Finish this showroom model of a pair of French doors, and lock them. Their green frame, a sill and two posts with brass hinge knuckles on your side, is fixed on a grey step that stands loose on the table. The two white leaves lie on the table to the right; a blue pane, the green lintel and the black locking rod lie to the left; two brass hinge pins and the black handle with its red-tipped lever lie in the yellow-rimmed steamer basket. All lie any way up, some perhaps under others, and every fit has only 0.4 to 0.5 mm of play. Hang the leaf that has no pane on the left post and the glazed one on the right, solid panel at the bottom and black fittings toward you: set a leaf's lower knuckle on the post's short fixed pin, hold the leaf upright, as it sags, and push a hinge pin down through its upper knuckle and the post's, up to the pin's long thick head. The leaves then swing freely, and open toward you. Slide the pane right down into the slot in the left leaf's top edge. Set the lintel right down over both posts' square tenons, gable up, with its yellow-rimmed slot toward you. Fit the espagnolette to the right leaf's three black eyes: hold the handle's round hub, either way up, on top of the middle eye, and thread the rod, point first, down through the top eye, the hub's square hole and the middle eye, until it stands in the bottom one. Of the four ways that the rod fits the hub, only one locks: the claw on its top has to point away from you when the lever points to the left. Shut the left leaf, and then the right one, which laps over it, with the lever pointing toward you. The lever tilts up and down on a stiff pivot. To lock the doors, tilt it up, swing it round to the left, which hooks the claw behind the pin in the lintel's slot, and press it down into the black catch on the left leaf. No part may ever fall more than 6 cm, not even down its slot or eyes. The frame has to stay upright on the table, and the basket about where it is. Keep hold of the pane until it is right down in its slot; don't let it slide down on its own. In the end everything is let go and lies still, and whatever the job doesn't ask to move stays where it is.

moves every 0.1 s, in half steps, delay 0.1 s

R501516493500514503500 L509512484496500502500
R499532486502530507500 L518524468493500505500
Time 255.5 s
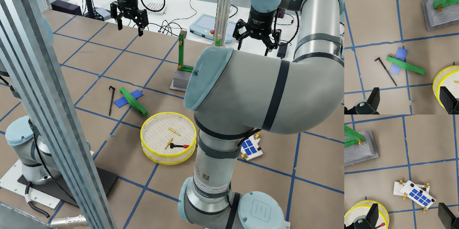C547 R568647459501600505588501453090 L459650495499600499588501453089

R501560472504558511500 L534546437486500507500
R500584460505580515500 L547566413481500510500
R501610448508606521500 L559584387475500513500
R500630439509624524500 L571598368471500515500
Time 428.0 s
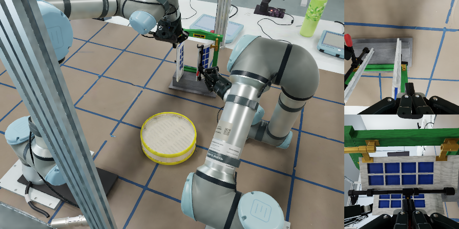C547 R529689494444500583500600500006 L504671507510594533404500529000

L587500513
L585500527
L576500543
L570500554
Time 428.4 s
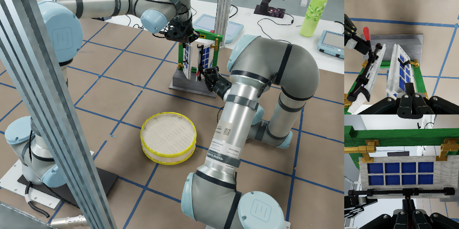C547 R529689494444500583500600500006 L513671508510594533404500529001

L553502558
L542502558
L528502544
L516502530
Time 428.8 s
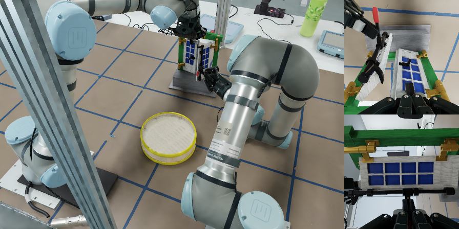C547 R529689494444500583500600500006 L520671514510594533404500529000

L510502516
L503500508
L502500504
hold
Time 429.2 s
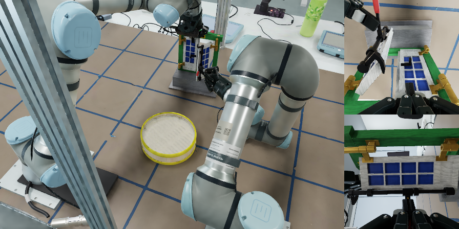C547 R529689494444500583500600500006 L522671517510594533404500529000

hold
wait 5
L499484492
L496470483
L493446472493490496500
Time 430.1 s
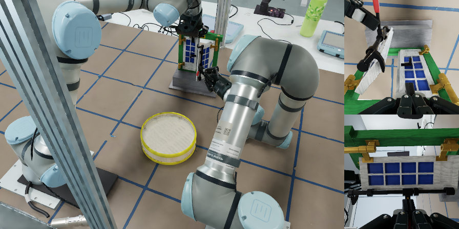C547 R529689494444500583500600500006 L522671517510594532404500529001

L489422461487480491500
L475422449471458482500
L462426443456440472500
R500500503483500504495 L441448443444424467540
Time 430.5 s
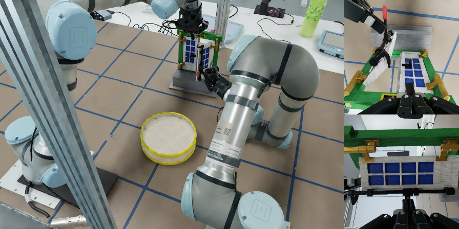C547 R529689494444500583500600500006 L520664513511596528402505522001

R498498506469500508495 L428466442435412462540
R494498513454500513495 L419486447432408459540
R489496522444500515495 L412504452429404459540
R486496531447500515495 L410516472428404458540
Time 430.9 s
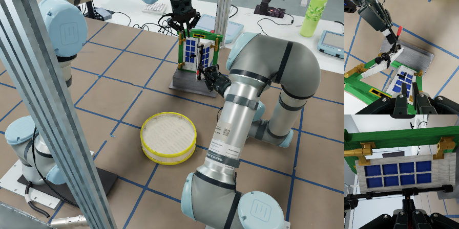C547 R528689495443507582497599490006 L512659507520598508403521485019

R485498535451500513495 L412524491428402458534
R487498539460500510495 L421530521428402458520
R487500542466498508495 L432532544428402458520
R493500544476498506495 L446532562429404459512
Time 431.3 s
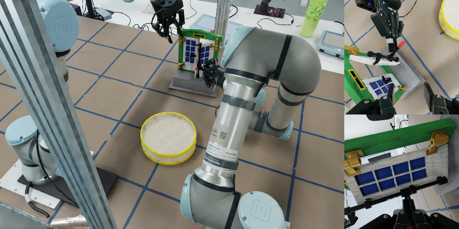C547 R527688499443520579492595470006 L502662505537592491423525441053

R494500546483498504495 L455532572431406458500
R499498547490500502495 L465530573437416463500
R502498547 L470528570444424467500
R503498542 L477522557454440473500
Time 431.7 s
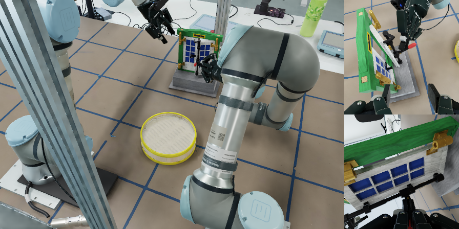C547 R526688504442526577490592462005 L496666513557581484456514412061

R504502538 L483518546463452478500
R505504531 L489512530475468486500
R504504525 L493508517484480491500
R504504517 L495506509491490495500
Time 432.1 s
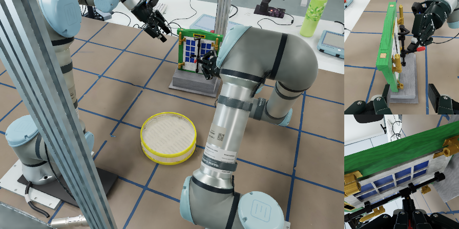C547 R527688509442526577490592461005 L494668519568572485477502403061

R504504511 L497504503496494499500
R502504507 L499504502
R502504504
hold
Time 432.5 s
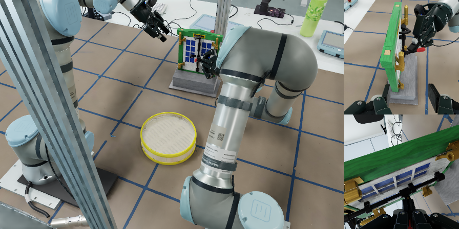C547 R527688510442526577490592461005 L494668520569571486480500402061

hold
hold
hold
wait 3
R498500499501498498522
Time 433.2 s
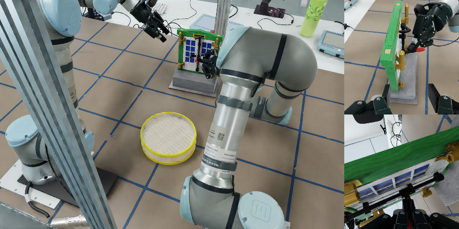C547 R527688510442526577490592461005 L494669520569571486480499402061

R498498499501498498522
R498500499501498498522
R498500499500498500522
R500498500500500500511
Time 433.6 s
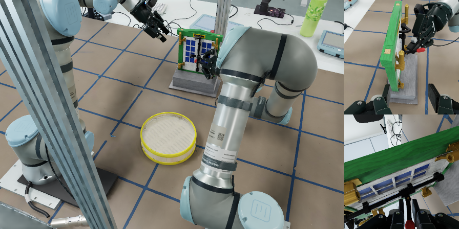C547 R527688510442526577491592461022 L494669520569571486480500402061

hold
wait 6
R518500492501500498495
R533500484503500497495
R531484471510508477495
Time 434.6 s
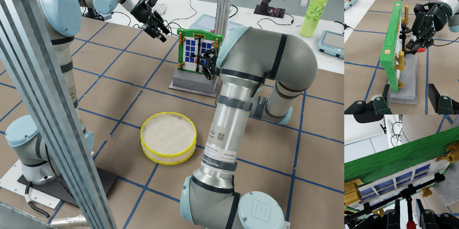C547 R528688510442526577490592461027 L494669520569571486480500402061

R523470462519516458490
R506464463522518450500
R492460464525520447500
R488470474519514461500
